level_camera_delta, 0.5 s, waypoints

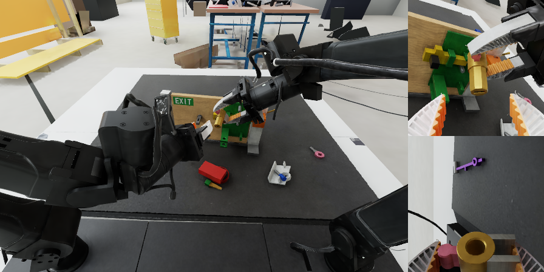R 50 264 399, -81 56 15, 58 81 8, 46. L -10 246 324, 53 12 84, 80 -42 -44, 41. Camera 487, 0 65 76, 100 0 0

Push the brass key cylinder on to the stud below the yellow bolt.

R494478509506498506483 L500500500500500499501
